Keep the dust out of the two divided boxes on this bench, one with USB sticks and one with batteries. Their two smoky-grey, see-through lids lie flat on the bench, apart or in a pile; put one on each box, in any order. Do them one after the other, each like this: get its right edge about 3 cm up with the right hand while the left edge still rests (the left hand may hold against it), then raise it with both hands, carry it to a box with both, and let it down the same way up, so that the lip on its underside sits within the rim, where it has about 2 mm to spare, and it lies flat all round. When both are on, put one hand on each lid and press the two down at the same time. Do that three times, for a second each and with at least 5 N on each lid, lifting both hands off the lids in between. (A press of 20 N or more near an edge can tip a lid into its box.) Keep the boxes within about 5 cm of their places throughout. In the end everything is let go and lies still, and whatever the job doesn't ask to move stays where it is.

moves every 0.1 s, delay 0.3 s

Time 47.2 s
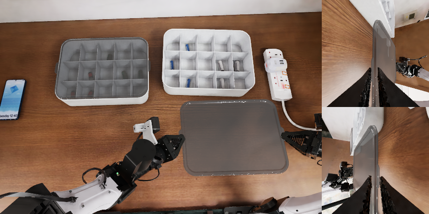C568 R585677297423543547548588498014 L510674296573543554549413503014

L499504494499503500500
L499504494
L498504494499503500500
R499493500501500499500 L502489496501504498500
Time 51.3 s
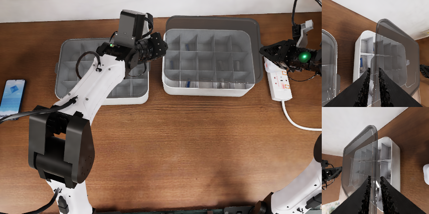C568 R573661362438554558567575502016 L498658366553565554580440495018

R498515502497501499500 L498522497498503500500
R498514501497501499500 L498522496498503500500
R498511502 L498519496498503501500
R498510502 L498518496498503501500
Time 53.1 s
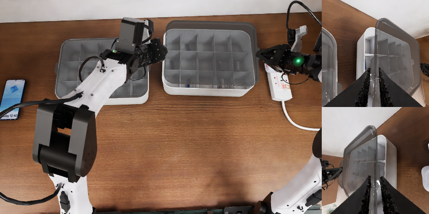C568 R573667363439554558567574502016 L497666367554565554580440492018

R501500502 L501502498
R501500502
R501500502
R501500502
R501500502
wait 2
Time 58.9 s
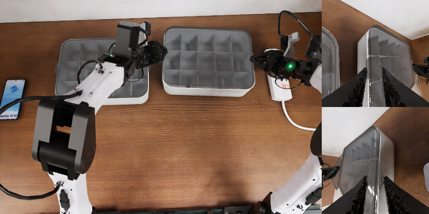C568 R572674363440555558568573501033 L497668368558560555576436489034

R505496502 L493513494497499503500
R505495502 L493513495497498503500
R505495502 L493513495497498503500
R505495502 L493513495497498503500
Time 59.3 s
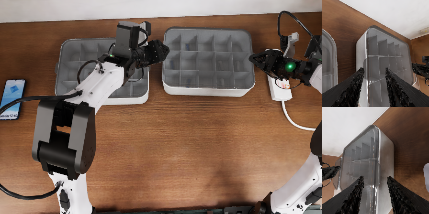C568 R572675363440555558568573501043 L497668368559559554575435488043

R505495502 L493513495497498503500
R505495502 L493513495497498503500
R504495502 L493511496498498503500
R502495502 L494507498499498503500
R503496502 L495503500
R503496502 L495501502
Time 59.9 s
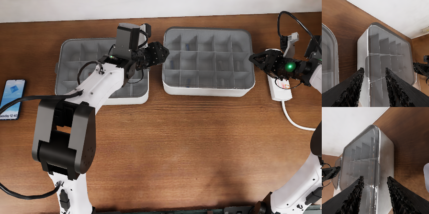C568 R572675363440555558568573501043 L497670367559561553576436490043

R503496502 L495501501
R503496502 L495501501
R503496502 L495501501
R503496502 L495501501
R503496502 L495501501
R503497502 L496501501
R502497502 L497500501
R501497502 L498500500
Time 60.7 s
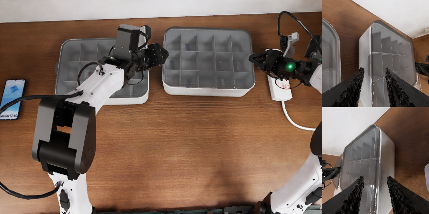C568 R572675362440555558568573502043 L496671367558562553577436491043

R501497502
R501497502
R501498501
R501498501
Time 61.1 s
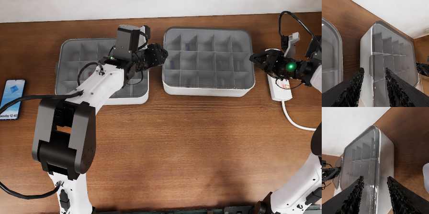C568 R572674363440555558568573502043 L496671367557562554577437491043

R501498501
R501498501
R500498501
R500498501
R500498501
R500498501
R500498501 L500500500500500500490
R500498501 L500502500500500500490
R500498501 L501502501500500500485
R500498501 L502502502501500499490
L501507500500500500495
R500498501 L501513499498500500500
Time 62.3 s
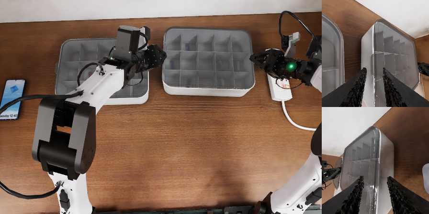C568 R572674363440555558568573502043 L496672366556563553578438492026

L500517498497500501500
L499523497496499501500
L501519494496500501500
L502515492496501500500
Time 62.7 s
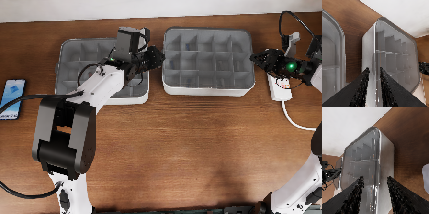C568 R572674363440554558568573502043 L495673366556564553578438492024

L504511490496501500500
L504508488497501500500
L504508488497501500500
L505508488497501500500
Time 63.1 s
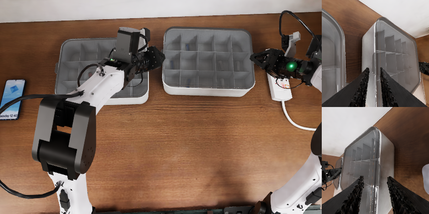C568 R572674363440554558568573502043 L495673365556563553578438492024

L504505495499501500500
L503501500501500499500
L503500503501500499504
L502499504
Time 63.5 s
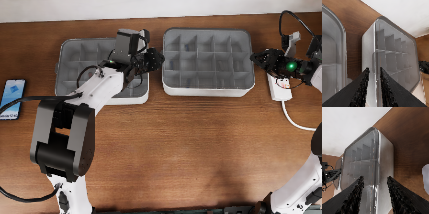C568 R572674363440554558568573502043 L495673364556563553578438492024

L502499504
L502500504
L502499504
L502500504
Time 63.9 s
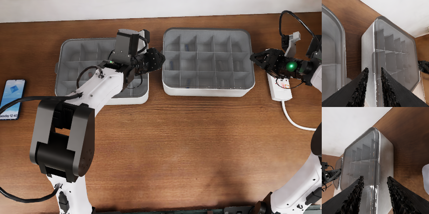C568 R572674363440554558568573502043 L495673364557563553577437491027

L502500504
L502500504
L502500504
L502500504
L502500504
L502500504
L502499504
L502500504
L501500502
L501500502
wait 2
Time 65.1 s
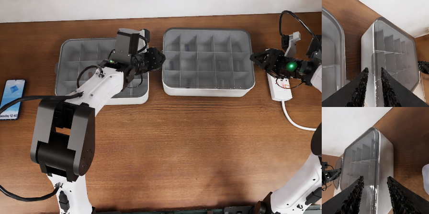C568 R572674363440554558568573502043 L495673365557563553577437491027

hold
hold
hold
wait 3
R501500502497502502495 L500497503499498498500
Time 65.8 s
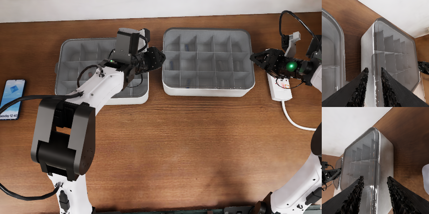C568 R572674363440554559568573502042 L496673365557562553577437491027

R502500504495504504495 L500494505497496496500
R503503504494505505495 L500494506496495495495
R502509502493505505495 L500493506497495495495
R497513499493503505495 L504496503498497496495
R492515498494501504495 L507499499499499497500
R490514498495500503495 L511498498499501497500
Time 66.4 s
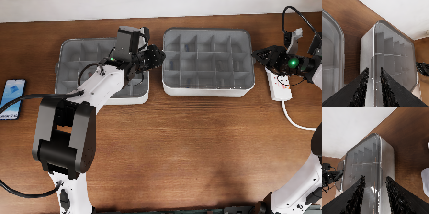C568 R573671365440553560566575499034 L496672367557562554575434497022

R488515497495499503495 L513496497500502497500
R485515496495498503495 L514495497501503497500
R485515495496498503495 L516494496501504498500
R484515495496497503495 L517494495501504498500
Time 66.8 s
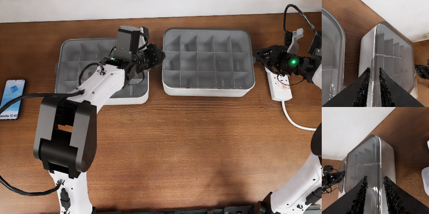C568 R573671365440553560565576497028 L496673367557562554574433499020

R488516493495498503495 L512494497501503498500
R494517493494500502495 L509494498501502499500
R497517493494500502500 L508494498
R497517493495500502495 L508494498501502499495
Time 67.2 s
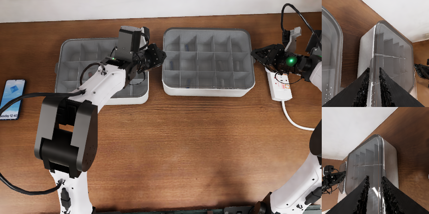C568 R571671366440552560565576498021 L497673367557562554574433499020

R497517493495500502495 L508494498501502499495
R496517493495500502495 L508494498501502499495
R496517493495500502495 L508495498501502499509
R496517493495500502495 L508495498
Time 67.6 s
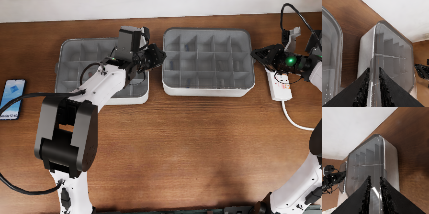C568 R571671366440552560565576498014 L497673367557562554574433499019

R496517492494500502495 L508495498
R496517492494500502495 L508495498
R497516493495500502500 L508495498
R497516493495500502500 L508495498
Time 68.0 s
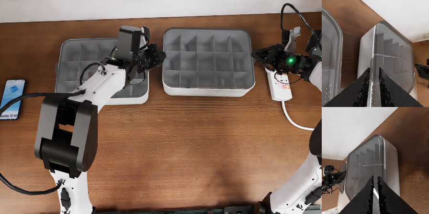C568 R571671366440552560565576498001 L497673367557562554574432499019

R497516493495500502500 L508495498
R497516493495500501500 L506496498
R497516493495500501500 L504496499
R497514494496499501500 L503497499
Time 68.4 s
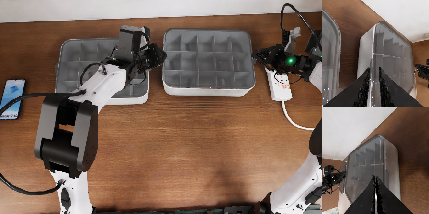C568 R571671366440552560564576498000 L498672367558562554574432499019

R497513495496499501500 L503497499
R497512495496500501500 L503497499
R497512496496500501500 L503497499
R497511496497500501500 L503497499
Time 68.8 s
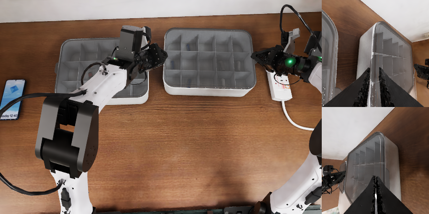C568 R571672365440553560564577497000 L498672367558562554574432499019

R498511496497500501500 L503497499
R498511495497500501500 L503497499
R498510496497499501500 L502498499
R498510496497499501500 L502498499
R498509497 L502498499
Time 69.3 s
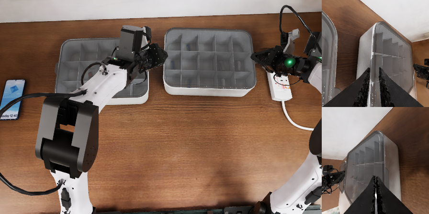C568 R571672365440553559564577496000 L498672367558562554574432498019

R498509497 L502498499
R498509497 L502498499
R498509497 L502498499
R498509497 L502498499
R498509497 L501498499
R499509497 L501498499
R500508498 L501498499
R500508498 L501499499
R500508498 L501498499
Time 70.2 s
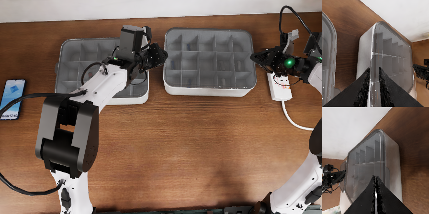C568 R570673365438552559563578497000 L498672367558562554574432498019

R500508498 L501498499
R501508498 L501498499
R500508498 L501498499
R500508498 L501498499
R501508498 L501498499
R500508498 L501499499
R500508498 L501499499500501499514
R501508498 L501499498500501499506
R501508499 L499500499500500500505
R501508499 L497501500
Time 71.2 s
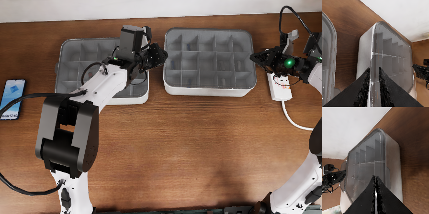C568 R570673365438552558562578497000 L499672367559561553573432498028

R501508499 L496500500501499500510
R501508499 L494500500501499500507
R502508499 L493501500
R501508499 L492502501
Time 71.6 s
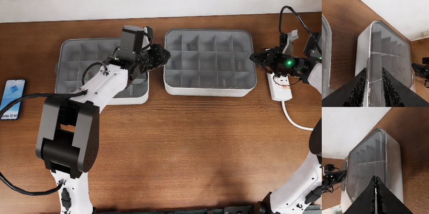C568 R570673365438552558562578497000 L500671366560561552573431497036

R501508499 L492502501
R501508499 L492502501
R502508499 L492501501
R501508499 L492502501
R501508499 L492502500
R502508499 L492502500
R502508499 L492502500
R501508499 L492502500
R501508499 L492502500
R501508499 L492503500
R502508499 L494502499
R502508499 L495501499
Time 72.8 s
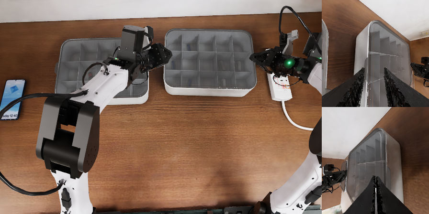C568 R570673365437552558562578497000 L500671366560560553572431496038

R502507499 L495501499
R502507499 L495501500
R502507499 L495500500
R502507499 L494500500
R502507499 L494500500
R501507499 L494500500
R501506499 L494500500
R501506499 L494500500
R501506499 L495500501
R501506499 L495499501
R501506499 L495499502
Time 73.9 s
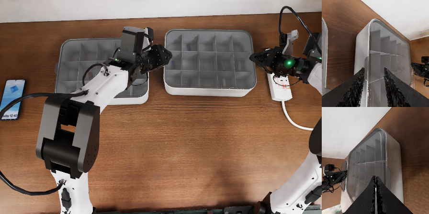C568 R570673365437552558562578497000 L500672366560560552572431496038

R501506499 L495500502
R501506499 L495500502
R501506499 L495500502
R501506499 L495500502
R501505500 L495500502
R502487503502501498500 L488486503502498501506
R503467506505501497500 L480473503504498500506
R503455506507501496500 L479457505506499500500
R503445507509501496500 L484449507507500499500
R497434503511499494500 L485448501505501501500
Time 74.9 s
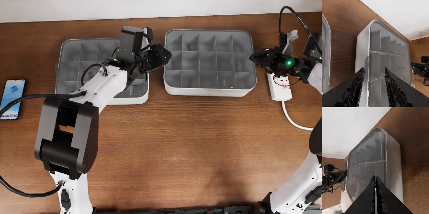C568 R570673364438553557562578495000 L498669366560560554572431496043

R492421501513497492500 L483444497505502503500
R491423505516496493500 L487454499505501502489
R493428510519496495500 L494466505507501501489
R488433502516495491500 L488475497503501506495
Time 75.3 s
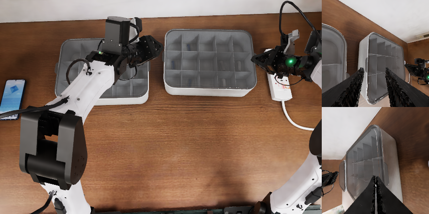C568 R570669362441561554566574488000 L490654364558561555574433496041

R480432494513492486500 L476478487499501511500
R482431498515493487500 L478474494503501509492
R482427502520492486500 L474466499508500510492
R482432498517493486500 L471472494505500512500
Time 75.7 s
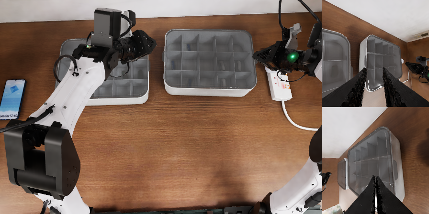C568 R567666359444566550571570488000 L486651360555566551577437497033

R480437494515493486500 L468480490503500513500
R477437495516492486500 L465482491504500514492
R477438494516492486500 L463485488503500515492
R478440494516493486500 L464489488502500515500
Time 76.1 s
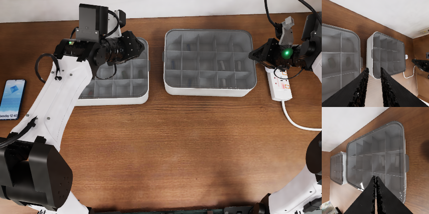C568 R562659357450573547581558496000 L477644355550570551583444496025

R477445494516493486500 L463495488502500515492
R477449494515493486500 L462502486501501516492
R479453494514494488500 L464508485499501515500
R479464494512493487500 L464518484497501517495
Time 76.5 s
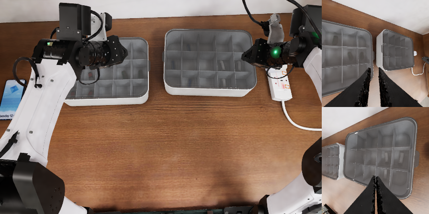C568 R554655353459580543590543505000 L465641348540576551590457495012

R478473492511493485500 L463524485496501518495
R482473494511494489500 L471522489496500515500
R485484496509496493500 L474528493497500511496
R489492499508498497500 L478533496497500508500
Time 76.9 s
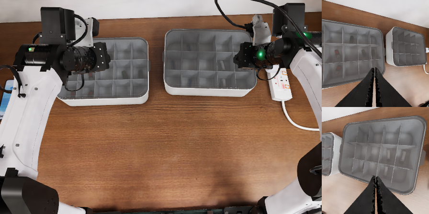C568 R547656350470586540595527514000 L454644343529582550595470494001

R488496501508499499500 L479536497496499507500
R488496503507499501500 L485534499496499505500
R490494504507499503500 L490531502496500504500
R491493506506499504500 L493529502495500503500
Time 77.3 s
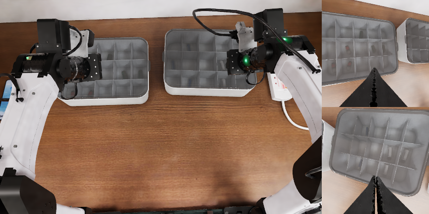C568 R545663348476589539597519516000 L448652341524584549597476494000

R491493505505499505500 L494529503495499502500
R490492505505499505500 L495530503494499502500
R490490505505499505500 L495530501493498502500
R490488505506499505500 L495528502494498502500
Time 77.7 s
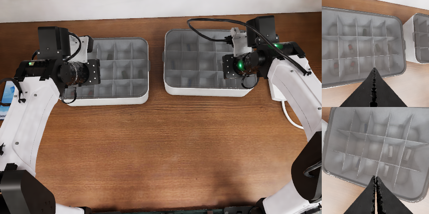C568 R544667349477589539597518517000 L447655342523584549597478493000

R489488506506500505500 L495527502495498502500
R489488505506500505500 L495527502494499501500
R490487505505499505500 L495527501494499501500
R491485505505500505500 L495524501494499501500
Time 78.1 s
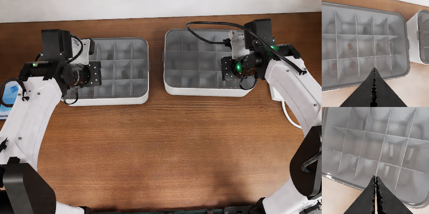C568 R544670349477590538597518517000 L447659342523584548597478493000

R491482505506500505500 L497520500495499501500
R491480505506500506500 L497518500495499501500
R490479505506500506500 L497518500495499501500
R490479506507499506500 L497517501495499501500
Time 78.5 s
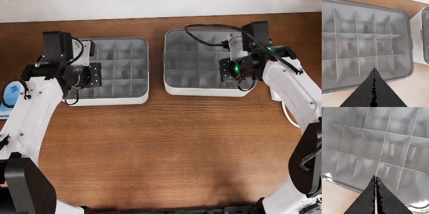C568 R544672349478590537597517517000 L446661342523585547597478494000

R490479506507500506500 L497518501495499501500
R490479505506500506500 L497517501495499501500
R490479505506500506500 L497517501495499501500
R490479505506500506500 L497517501495498501500
R490479505506500506500 L497517501495498501500
R490479505506499506500 L497517501495498501500
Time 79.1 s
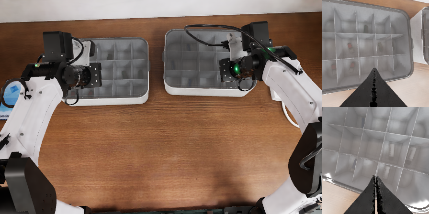C568 R544672349477590538597517517000 L446662342523585547597478494000

R490479505506499506500 L497517501495499501500
R492480505506500505500 L497517501495498501500
R492479505506500505500 L497513501497499501500
R492480504506500505500 L497509501
R492480504506500505500 L497509500498499501500
R492480504506500505500 L497509500497499501500
R492480503505500505500 L497509500497499501500
